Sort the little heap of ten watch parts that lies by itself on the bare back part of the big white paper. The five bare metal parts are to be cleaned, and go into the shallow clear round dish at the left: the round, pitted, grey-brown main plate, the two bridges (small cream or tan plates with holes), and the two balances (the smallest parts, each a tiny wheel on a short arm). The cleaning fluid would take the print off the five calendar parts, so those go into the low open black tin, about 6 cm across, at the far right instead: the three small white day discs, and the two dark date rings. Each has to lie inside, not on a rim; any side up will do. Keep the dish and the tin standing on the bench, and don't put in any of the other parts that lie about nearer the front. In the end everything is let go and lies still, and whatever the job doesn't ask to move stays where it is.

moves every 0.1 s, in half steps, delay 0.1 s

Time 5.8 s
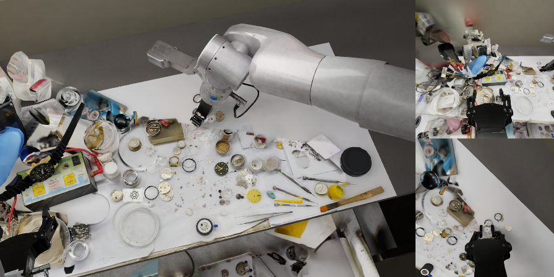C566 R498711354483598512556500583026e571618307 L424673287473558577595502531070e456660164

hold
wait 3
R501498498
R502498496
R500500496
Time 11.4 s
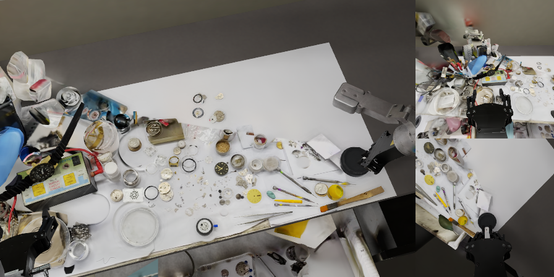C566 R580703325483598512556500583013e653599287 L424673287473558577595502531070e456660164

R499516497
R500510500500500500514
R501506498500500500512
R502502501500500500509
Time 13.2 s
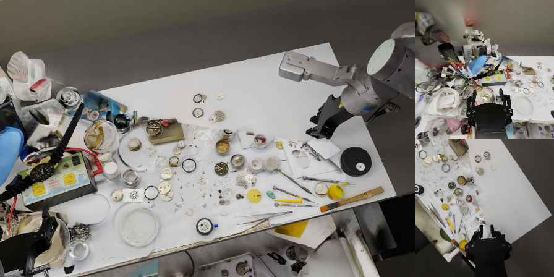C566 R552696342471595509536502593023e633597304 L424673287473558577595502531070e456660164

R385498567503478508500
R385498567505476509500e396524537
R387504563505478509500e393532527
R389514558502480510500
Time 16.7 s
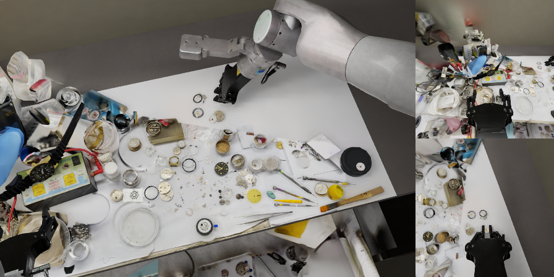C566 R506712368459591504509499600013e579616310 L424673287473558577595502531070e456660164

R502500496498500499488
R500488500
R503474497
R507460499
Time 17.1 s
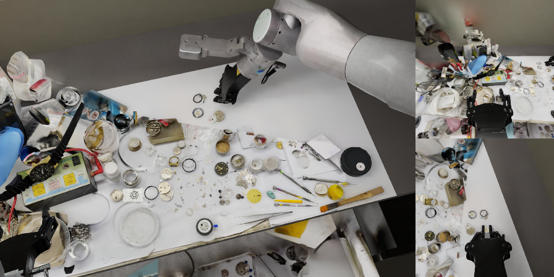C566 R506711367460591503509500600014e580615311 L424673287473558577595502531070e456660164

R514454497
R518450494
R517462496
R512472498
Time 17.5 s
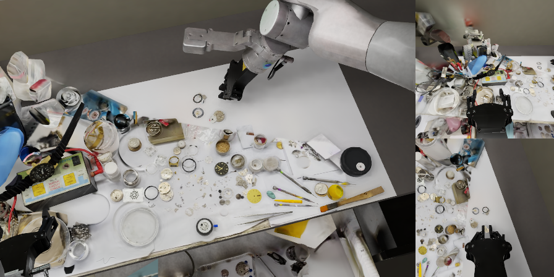C566 R509703365460592503508500600014e586609313 L424673287473558577595502531070e456660164

R504486500
R500492500
R499494502
R499494502
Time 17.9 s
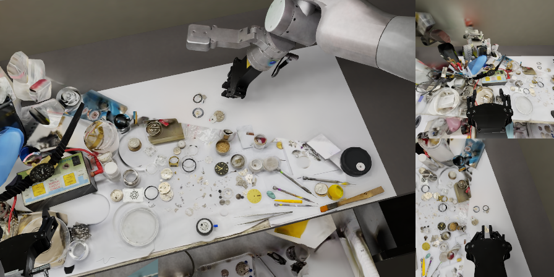C566 R510701365460591503508500600014e589607314 L424673287473558577595502531070e456660164

R499496502
hold
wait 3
R493488491
R487480479500502500490
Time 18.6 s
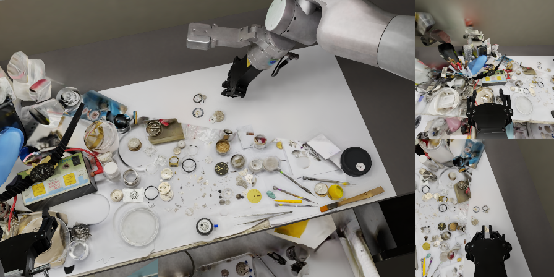C566 R510701365460591504509500600014e590607314 L424673287473558577595502531070e456660164

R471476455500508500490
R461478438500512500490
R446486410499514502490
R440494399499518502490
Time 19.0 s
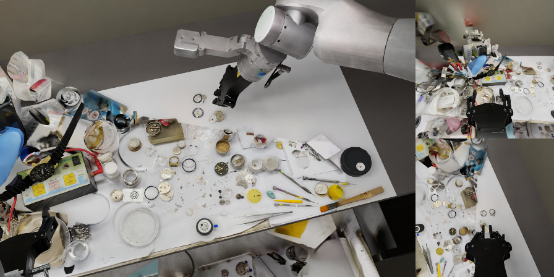C566 R504696356460592508517499598014e592606314 L424673287473558577595502531070e456660164

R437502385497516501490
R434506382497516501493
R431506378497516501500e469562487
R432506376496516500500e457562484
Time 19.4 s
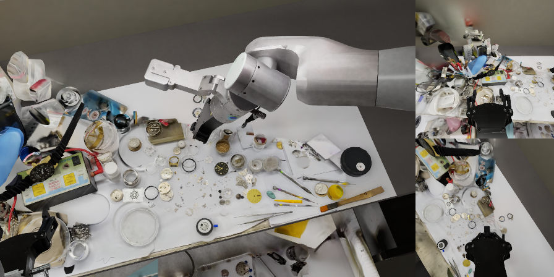C566 R492695337462591515533498594000e592611313 L424673287473558577595502531070e456660164

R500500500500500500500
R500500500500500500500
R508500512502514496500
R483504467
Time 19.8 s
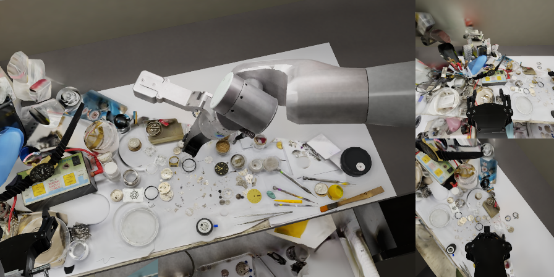C566 R488695329463591517538498592000e589617312 L424673287473558577595502531070e456660164

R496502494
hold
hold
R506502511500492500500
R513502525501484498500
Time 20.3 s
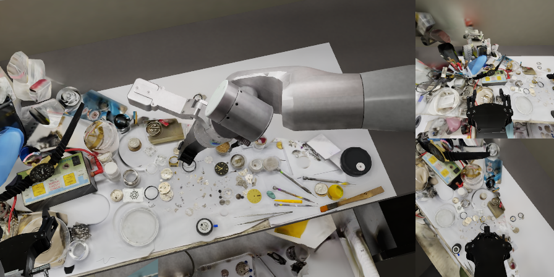C566 R487695328463591516537499593000e588617312 L424673287473558577595502531070e456660164

R530504552500470496515
R538504566500458496515
R547510580501452492513e488436508
R549514585501448492500e471446503
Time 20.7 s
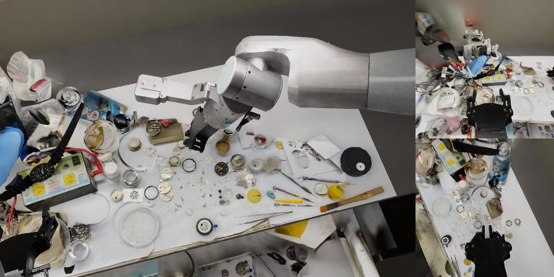C566 R492697335461592505513500599013e588612313 L424673287473558577595502531070e456660164

R543526579503450493500
R536536569503452493500
R525536545502470494500
R514532528502486494500
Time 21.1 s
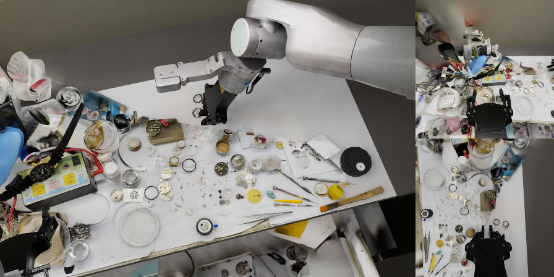C566 R499702349465593492479500598015e581607312 L424673287473558577595502531070e456660164

R508520508499494497500
R502510501
R502504501
hold
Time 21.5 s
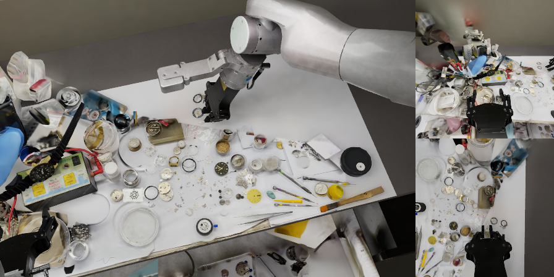C566 R500705351466594491475500597015e578610311 L424673287473558577595502531070e456660164

hold
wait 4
R494506498
R491514496
R485520494
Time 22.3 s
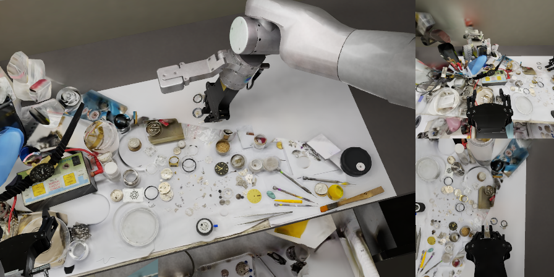C566 R499706351467594491474500597015e576611311 L424673287473558577595502531070e456660164

R483524493
R487522495
R491520496
R496514498
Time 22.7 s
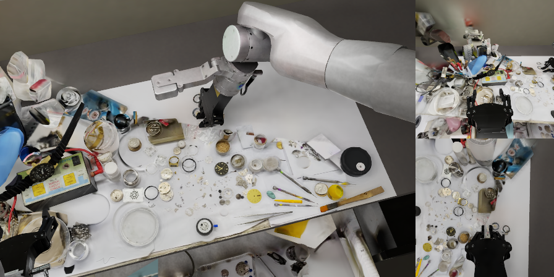C566 R497710350466594491474500597015e573613309 L424673287473558577595502531070e456660164

R499510497
R502506501
R501504503
R499502502501500498485
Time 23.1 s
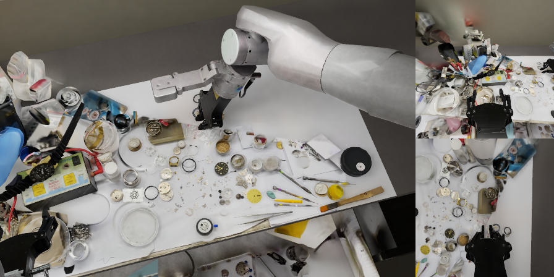C566 R497711350467594491474501597015e572615309 L424673287473558577595502531070e456660164

R500500500501500498485
R500500500500500500493
hold
hold
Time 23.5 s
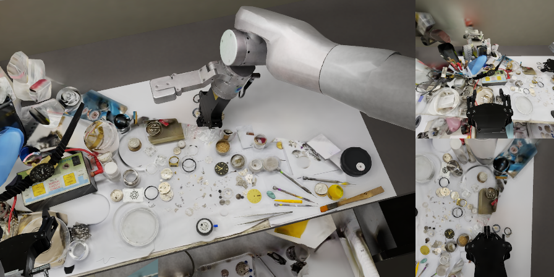C566 R496712350467594491474501597001e572615309 L424673287473558577595502531070e456660164

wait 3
R500496500
R500494500
R503478499
R503464497
R507454499
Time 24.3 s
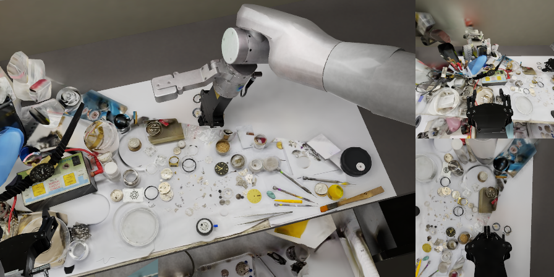C566 R498709350467594490474501597001e573613309 L424673287473558577595502531070e456660164

R512452498
R513464501
R508474501
R503486499
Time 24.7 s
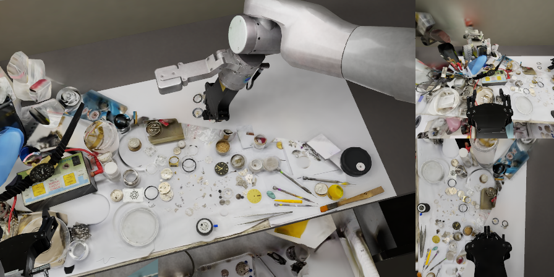C566 R500702350467594491474501597001e579607312 L424673287473558577595502531070e456660164

R498492499
R496498498
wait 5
R492488488500504500500
R485478474502508501500
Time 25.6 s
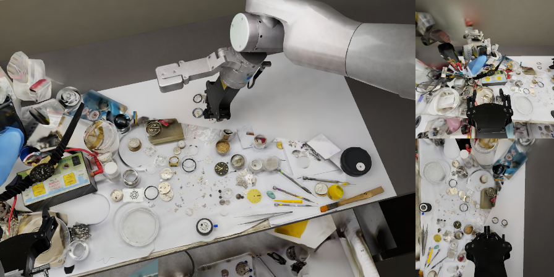C566 R500701349467594491475501597001e580606312 L424673287473558577595502531070e456660164

R469474450501518503500
R458476428500530504500
R446486402498538504500
R439496386498544506500
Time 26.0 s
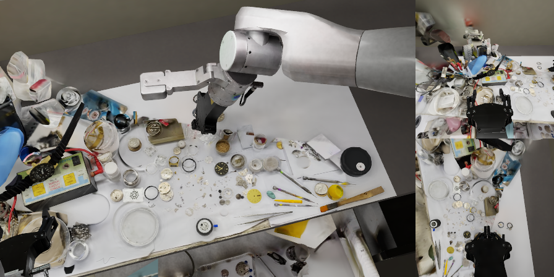C566 R493696339464593500494498600001e584606313 L424673287473558577595502531070e456660164

R436504372498544506500
R434508366496548505500e472604473
R428512355496552505500e445600460
R424516345496556505500e422596448
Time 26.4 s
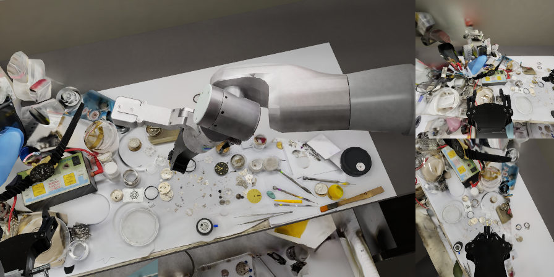C566 R481696322462592512524498597001e582619310 L424673287473558577595502531070e456660164

R431530352495554502500e416588441
R445546362494548500500e416576437
R462548398494524500500e441548454
R478540448497506501500
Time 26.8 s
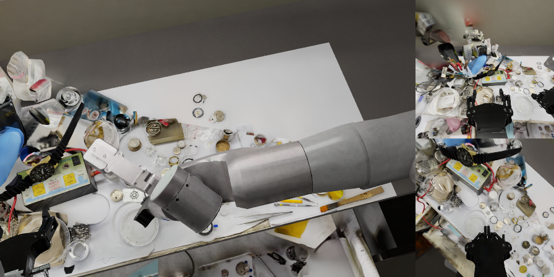C566 R470701299465591522554500584001e570632302 L424673287473558577595502531070e456660164

R493522486
R499510493
R501504498
R502504501
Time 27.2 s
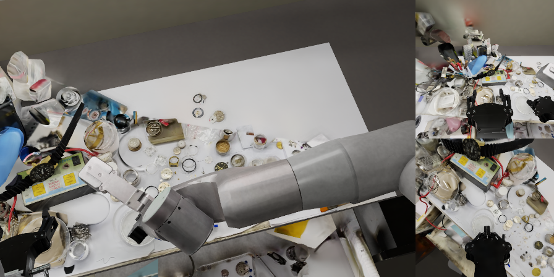C566 R468704295465591523555500583001e567634299 L424673287473558577595502531070e456660164

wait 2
R500508500
R498514499
R498516499
R499516497
R501510498500500500531
